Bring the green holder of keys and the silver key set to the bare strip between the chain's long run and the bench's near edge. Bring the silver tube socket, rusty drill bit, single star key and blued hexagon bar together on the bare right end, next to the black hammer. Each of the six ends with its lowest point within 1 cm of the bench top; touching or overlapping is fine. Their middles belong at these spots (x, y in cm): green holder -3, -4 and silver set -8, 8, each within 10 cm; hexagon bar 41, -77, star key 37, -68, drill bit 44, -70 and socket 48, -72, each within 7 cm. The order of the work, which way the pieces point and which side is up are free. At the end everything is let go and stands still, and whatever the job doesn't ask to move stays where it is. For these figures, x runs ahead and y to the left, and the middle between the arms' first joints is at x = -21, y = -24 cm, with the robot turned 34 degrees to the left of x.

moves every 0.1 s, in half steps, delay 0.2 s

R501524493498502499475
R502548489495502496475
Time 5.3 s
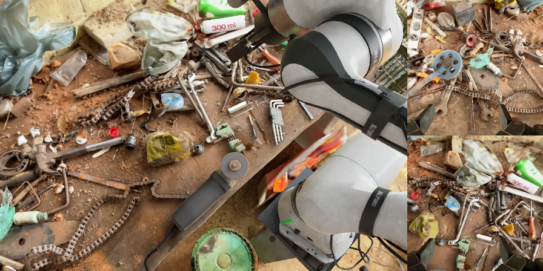C566 R520644369468588535573499569089e613595250 L384646237468589533569498572089e502595145

R503572481492504493477
R503586479491506492487
R501590480489508491500
R503592481489508488500
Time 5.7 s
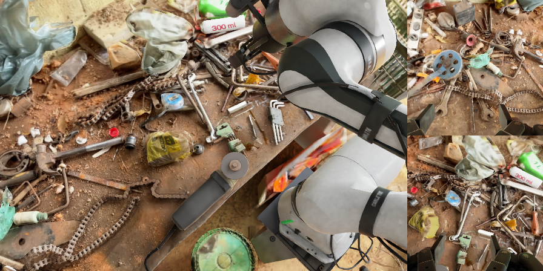C566 R521650367470590532573500569065e613594250 L384646237468589533569498572089e502595145

R502592483486510485500
R503592484485510484500
R502592486483510483500
R502592486480510483500
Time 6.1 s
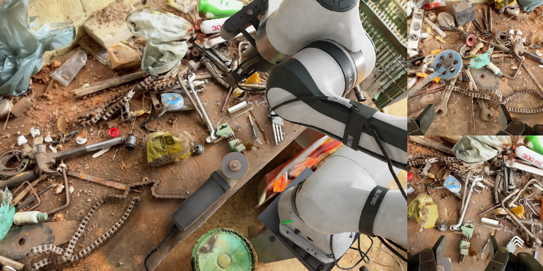C566 R522664363477594525575500567064e611591252 L384646237468589533569498572089e502595145

R500594484480512483500
R497594485480512483500
R496594483480512483500
R494596482479510485500
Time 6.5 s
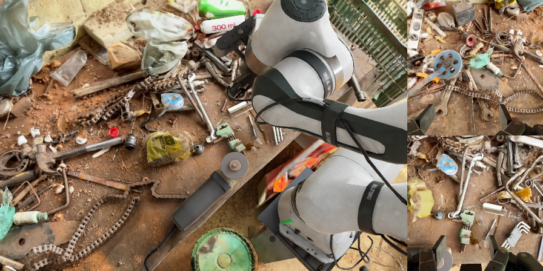C566 R523678359487598516577500564064e605584258 L384646237468589533569498572089e502595145

R493596481481510486500
R493596481482510487500
R491596479484510488500
R491598477485510490500
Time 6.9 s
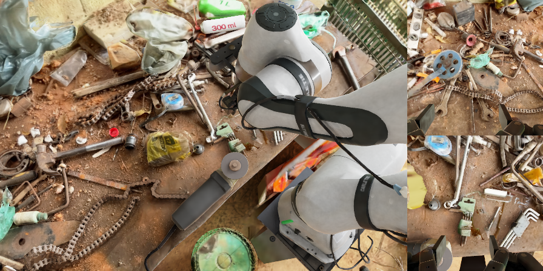C566 R524692356496600507580499560064e596576267 L384646237468589533569498572089e502595145

R491598477487510491500
R493594478487510491500
R492570485490508494500
R490560487493508496500
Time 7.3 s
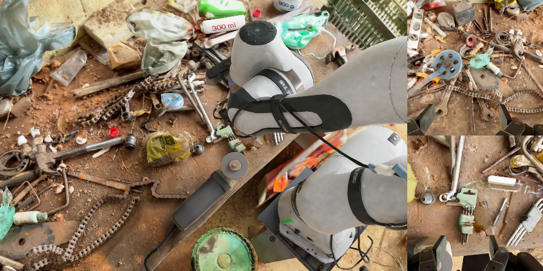C566 R525706352502600499582499558064e586570278 L384646237468589533569498572089e502595145

R489550491494508498500
R488544492497506497500
R488540492498506499500
R485530495
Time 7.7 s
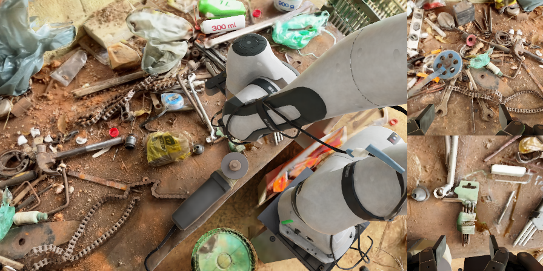C566 R525715350505600495583499555064e578567288 L384646237468589533569498572089e502595145

R487524497499504502500
R487520497
R489518498499504502500
R489518498
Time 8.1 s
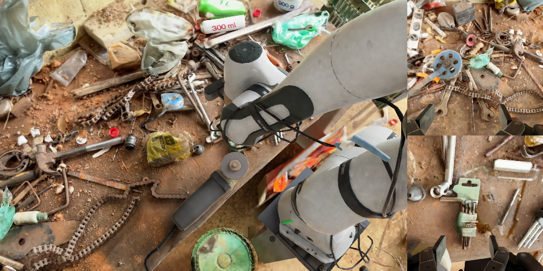C566 R525720349506600493584499555064e573567293 L384646237468589533569498572089e502595145

R489518498
R489516498500504500500
R489512498
R487506500
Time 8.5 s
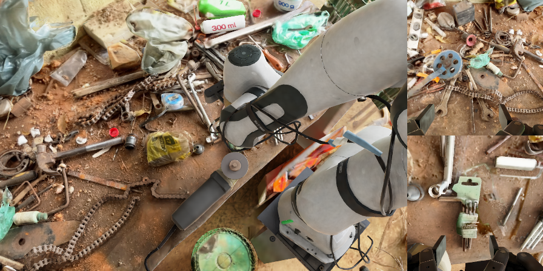C566 R525723348506600493584499554064e570567296 L384646237468589533569498572089e502595145

R486502504
R486498504
R485498505
R486498504
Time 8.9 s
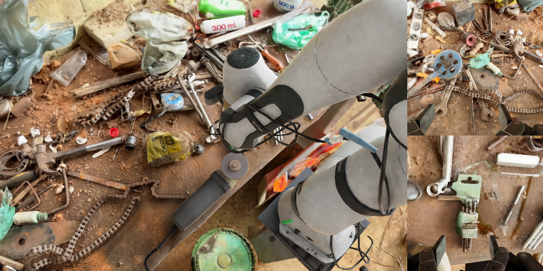C566 R526724347507599492584498554064e569567297 L384646237468589533569498572089e502595145

R489498504
R493498502
R496500502
hold
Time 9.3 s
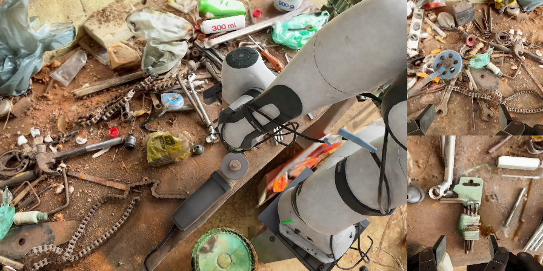C566 R524724348506600493585499553064e569567297 L384646237468589533569498572089e502595145

hold
hold
hold
hold
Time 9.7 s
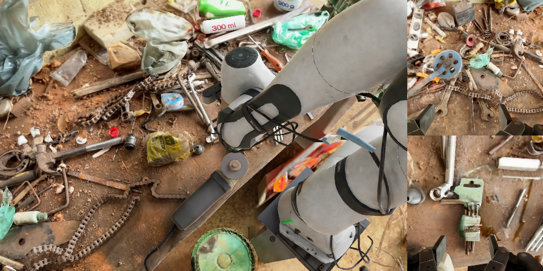C566 R524724348506600493585499553064e568567298 L384646237468589533569498572089e502595145

R502522494499502504500
R505544491498506509500
R509544489498504509500
R516554490498502506500
R515554495498500506500
R513550498500498506500
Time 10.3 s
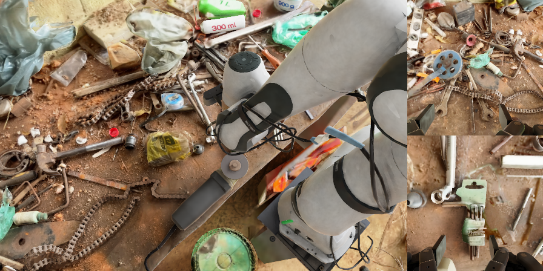C566 R523728347502600492587502549064e564568301 L384646237468589533569498572089e502595145

R514544499
R516538500
R514530502
R512526505
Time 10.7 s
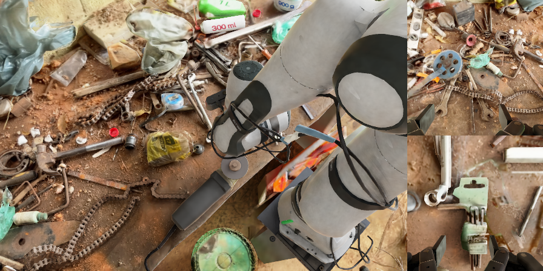C566 R523735346499600492588504547064e557569308 L384646237468589533569498572089e502595145

R508522507
R503518505
R502518504
R503518505
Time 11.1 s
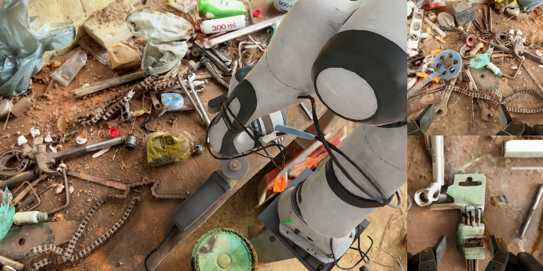C566 R524738346500600492588504547064e552571311 L384646237468589533569498572089e502595145

R505514507
R506510508
R508506509
R508502509
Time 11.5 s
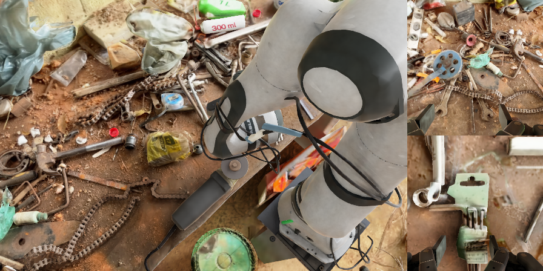C566 R524741345500600492588504548064e549572313 L384646237468589533569498572089e502595145

R508500509
R508498509
R506498508
R503498505
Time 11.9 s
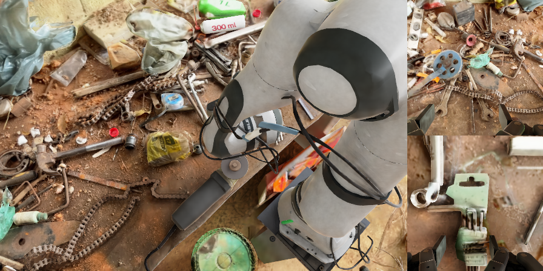C566 R524741346500600492587504548064e548573314 L384646237468589533569498572089e502595145

hold
hold
hold
hold
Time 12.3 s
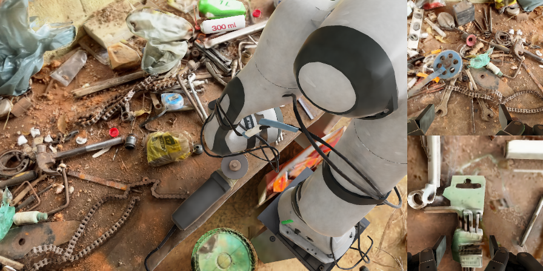C566 R525741347500600492587504550064e548573314 L384646237468589533569498572089e502595145

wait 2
R501500498499502502460
R501500498499502502460
R500500500499500502460
R500498500500500500460
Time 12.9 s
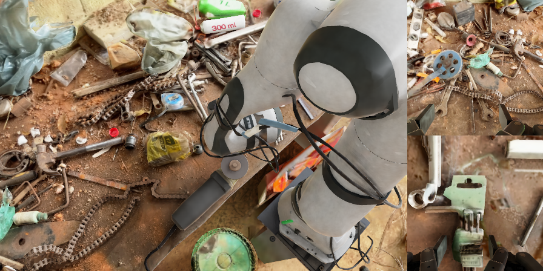C566 R525741347499600492587504549057e548573314 L384646237468589533569498572089e502595145

R500500500500500500460
R500500500500500500461
R500478500500500500461
R500456500498500499461
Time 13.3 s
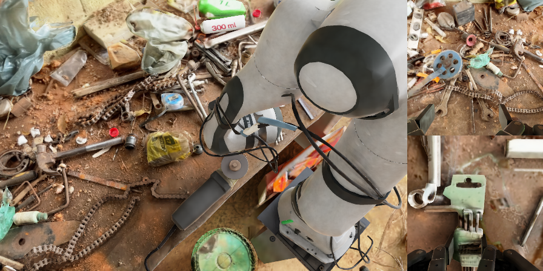C566 R525741347499600492587505549039e549573314 L384646237468589533569498572089e502595145

R498414499495504496490
R495376490491508495490
R485346484494514498490
R475332483500520500490
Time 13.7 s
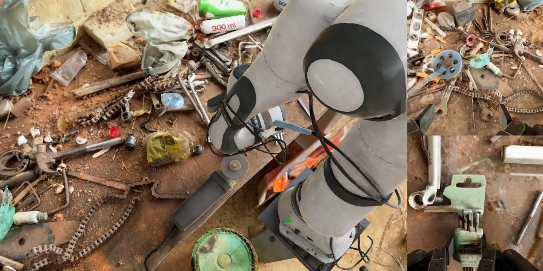C566 R525738348502599490586503551039e554571311 L384646237468589533569498572089e502595145

R457356479505522504490
R446388474509522505490
R444424470509520502490
R434456454507522501490
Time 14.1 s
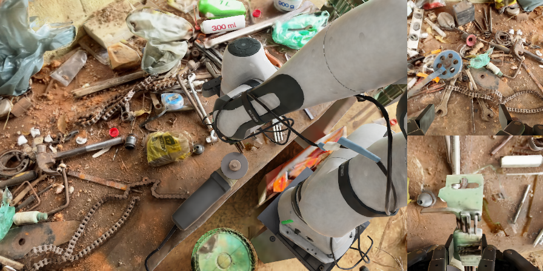C566 R520718347501599488589505545039e573567295 L384646237468589533569498572089e502595145

R423476436503522500490
R417486425500522500490
R414494413497524500490
R419502407496524499490
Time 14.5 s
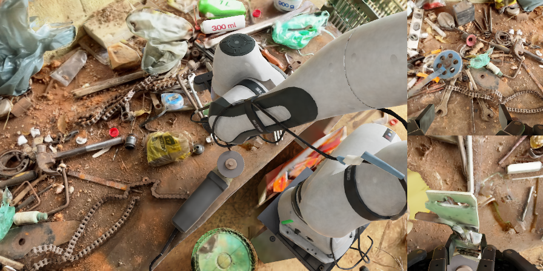C566 R511711345497600494593505538039e578567288 L384646237468589533569498572089e502595145

R430506413495524496490
R432506420497524497490
R425504428498526499490
R424502432498526499490
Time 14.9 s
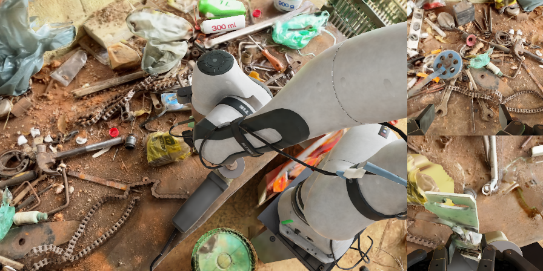C566 R500710333497600493596505529038e577567287 L384646237468589533569498572089e502595145

R422504428498526499490
R422504425498526499490
R424506426498524499490
R428508422497524500490
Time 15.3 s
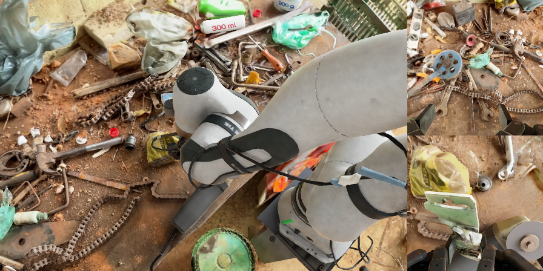C566 R491710323496600494598505519038e573567288 L384646237468589533569498572089e502595145

R427510419497526500490
R432512420497526500490
R434514414498524499490
R434516411498524499490
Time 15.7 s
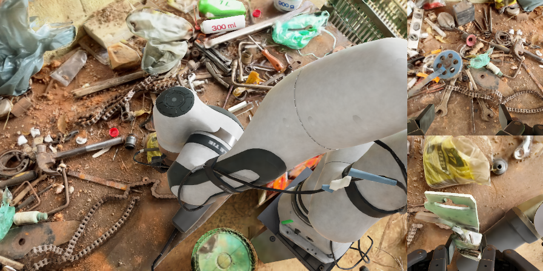C566 R482711313496600494599505509038e568567288 L384646237468589533569498572089e502595145

R438516412497524500490
R438516412500524500490
R438518412500522500490
R441518415500522500490
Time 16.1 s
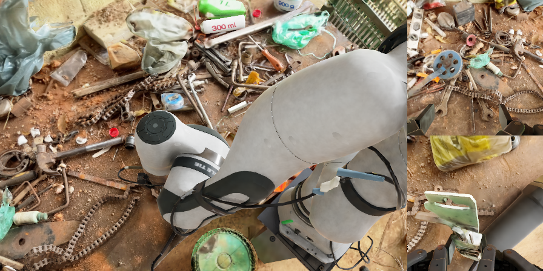C566 R474712301495600494600505499038e562568289 L384646237468589533569498572089e502595145

R443528416498520499490
R443538419498520499490
R446544425498518499490
R452564433498518499490
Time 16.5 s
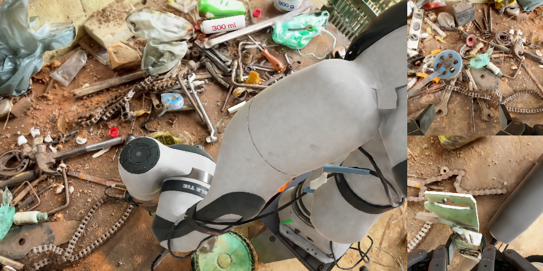C566 R466715289494600495599505490038e555569290 L384646237468589533569498572089e502595145

R459578441498518499490
R465586449498516499490
R473568464498512499490
R480564477498510499490
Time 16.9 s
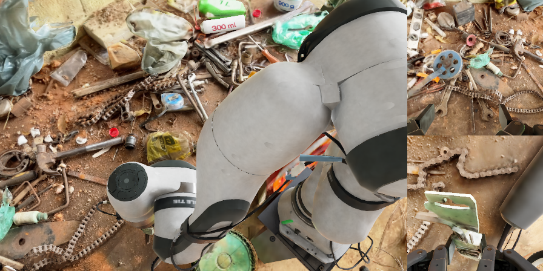C566 R461722281493600495598506483038e544572295 L384646237468589533569498572089e502595145

R482556487500508500490
R487552491
R489546491
R492536491
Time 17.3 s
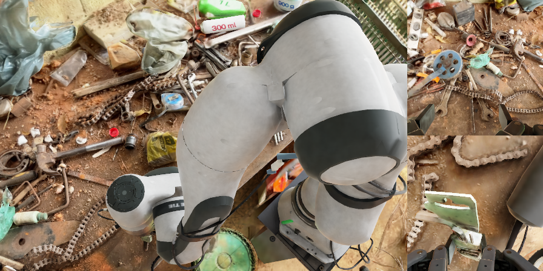C566 R459731278494600494598505480038e533576298 L384646237468589533569498572089e502595145

R496536489
R499538489
R502542489
R503544487
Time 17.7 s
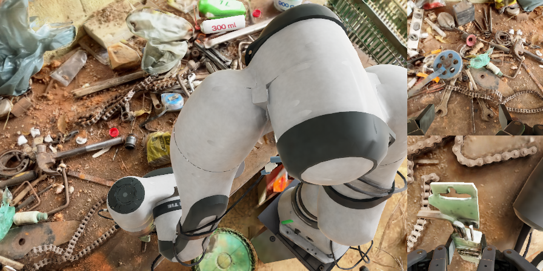C566 R458734278493600495598506479038e530578298 L384646237468589533569498572089e502595145

R503544487
R505544485
R505538485
R505532485
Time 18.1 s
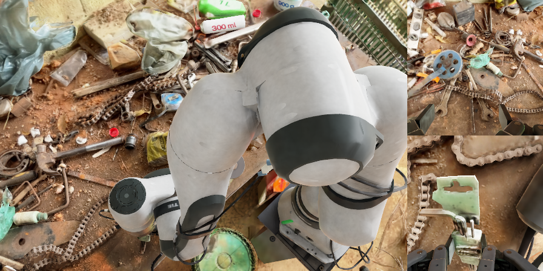C566 R457736278492600495598506479039e528579298 L384646237468589533569498572089e502595145

R506526487
R505522488
R505518491
R504514493
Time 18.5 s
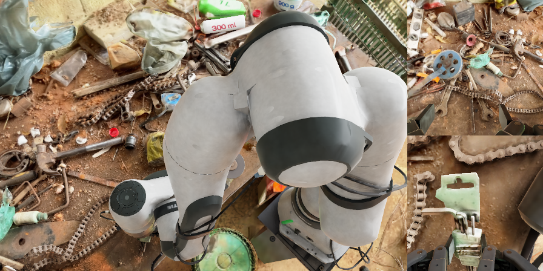C566 R457739278493600494598506479039e525581298 L384646237468589533569498572089e502595145

R503508497
hold
hold
hold
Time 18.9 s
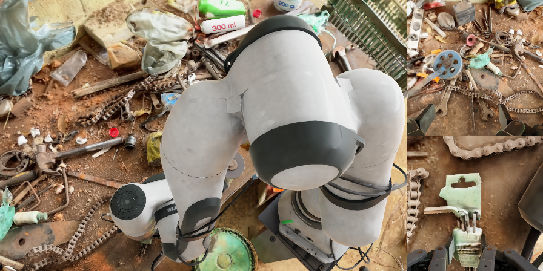C566 R458741277494600495597505478038e524582298 L384646237468589533569498572089e502595145

R500500500501500498526
R500500500501500498526
R502474501501500498526
R502448501500500500519
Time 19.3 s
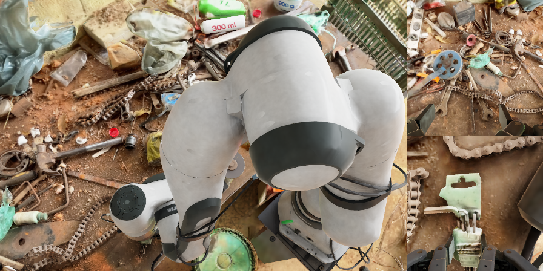C566 R458741277494600495597505478042e524582298 L384646237468589533569498572089e502595145

R503418508501502498510
R513394516501504498500
R524382537503506497500
R538382551503506497500
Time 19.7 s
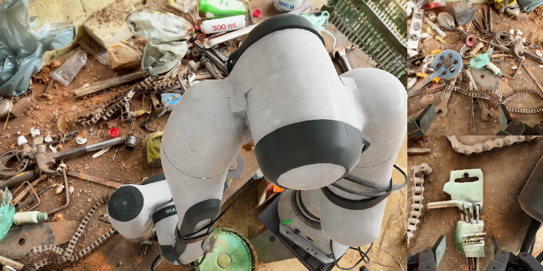C566 R456737275493600494597505477064e526580298 L384646237468589533569498572089e502595145

R559398569504508498477
R573416581504508498477
R582436589505510497479
R585450592504512495489
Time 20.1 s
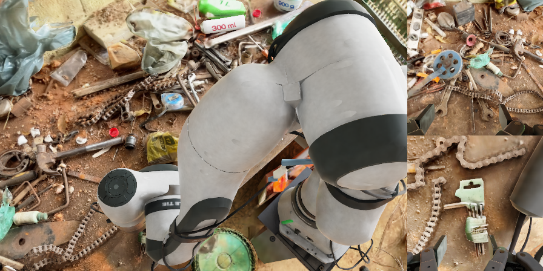C566 R456724280493600494596505471057e539574296 L384646237468589533569498572089e502595145

R583460593503512497500
R582466595503512497500
R582468595503514497500
R582470595503514497500
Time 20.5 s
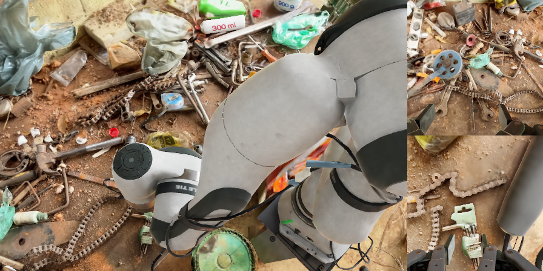C566 R464718292494600496593504464041e550570294 L384646237468589533569498572089e502595145

R582470592501514498500
R583470590501514498500
R584472586501516498500
R586474584501516498500
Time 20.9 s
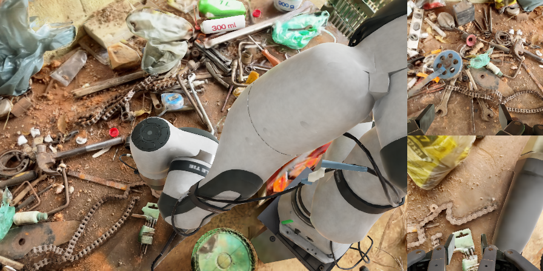C566 R472716305495600497590504456041e557568293 L384646237468589533569498572089e502595145

R588478581500516497500
R591480578498518499500
R591482576498518499500
R590482573498518499500
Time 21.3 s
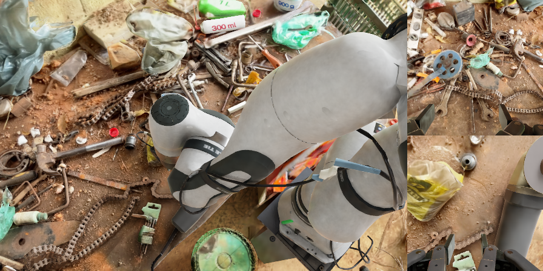C566 R481715318495600499585503447041e563567292 L384646237468589533569498572089e502595145

R592484571498516499500
R592484571500516500500
R592486571501516498500
R592486571501516498500
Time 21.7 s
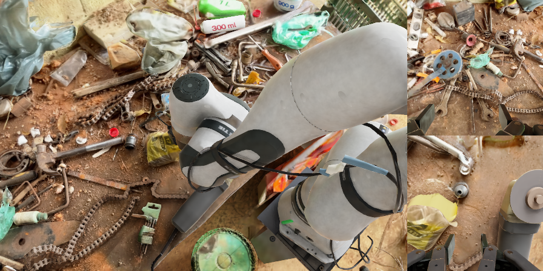C566 R491714329496600499578502438041e567567291 L384646237468589533569498572089e502595145

R592486571500516497500
R592488571500514497500
R590490573500514497500
R588490573500514497500
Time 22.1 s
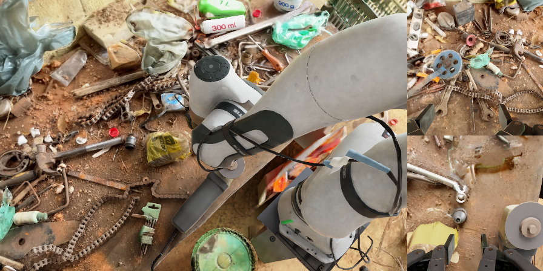C566 R500714340496600499571502430041e570567290 L384646237468589533569498572089e502595145

R582494573500514497500
R578496575500512497500
R570498579500512497500
R562502585498512499500
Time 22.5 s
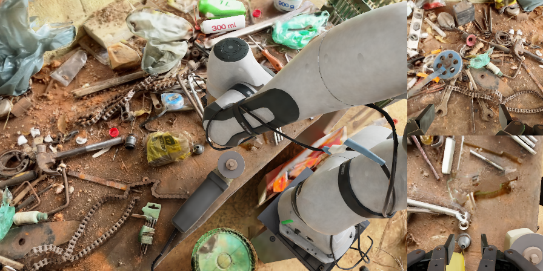C566 R510714352497600500564502423041e571567291 L384646237468589533569498572089e502595145

R552510590497512497500
R547516593497510497500
R542528595497510497500
R536536589497508497500
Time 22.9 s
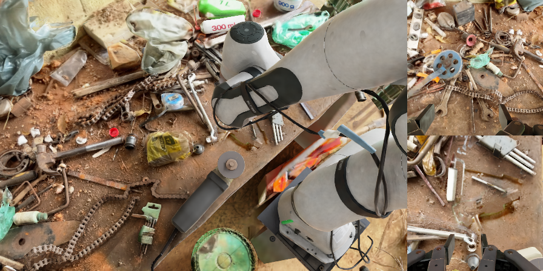C566 R518714363497600501556502418041e570567295 L384646237468589533569498572089e502595145

R529532567
R522538554498502499500
R519538543498502499500
R517536536
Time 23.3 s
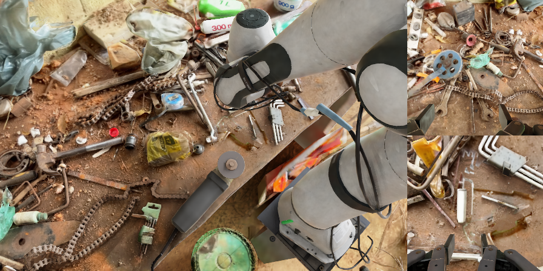C566 R523718375499600500551501414041e565568304 L384646237468589533569498572089e502595145

R518532531
R515524526500498500500
R513520519
R511518515500498500500
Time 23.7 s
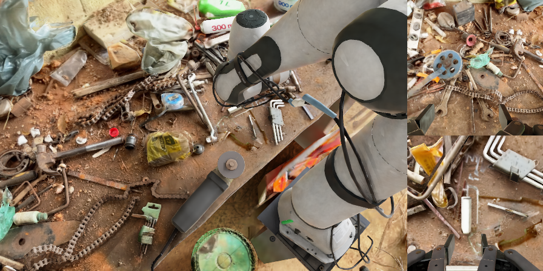C566 R524723379499600500549500413041e561570312 L384646237468589533569498572089e502595145

R511516512
R511516509
R511516509502500501500
R511514509
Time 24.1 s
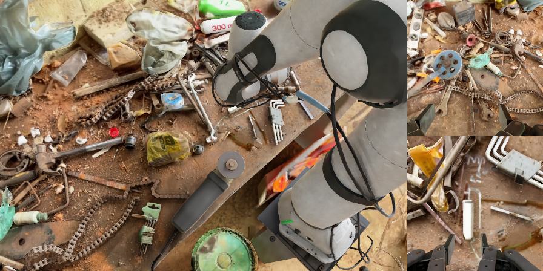C566 R525726380500600500548500412041e559571316 L384646237468589533569498572089e502595145

R510510506
R509504505
R509498505
R508496507
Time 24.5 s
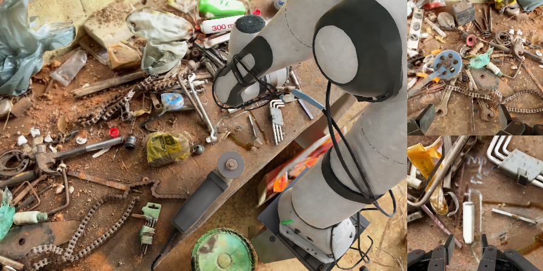C566 R525729381500600500548500412041e557572318 L384646237468589533569498572089e502595145

R508494507
R507494504
R504496501
R500496497
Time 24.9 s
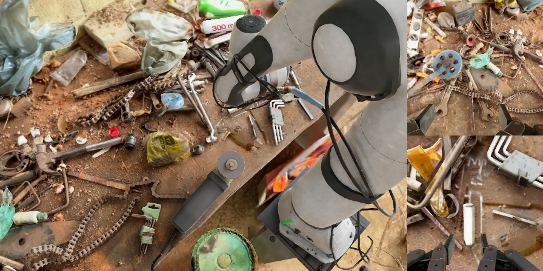C566 R526729382500600500547500412041e557572318 L384646237468589533569498572089e502595145

R497496497
R495496496
R495496496
R498496496
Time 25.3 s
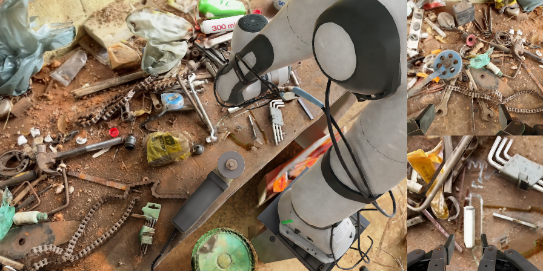C566 R526729382500600501548501412041e557572319 L384646237468589533569498572089e502595145

R500496497
R500496497
R500496497
R501498496
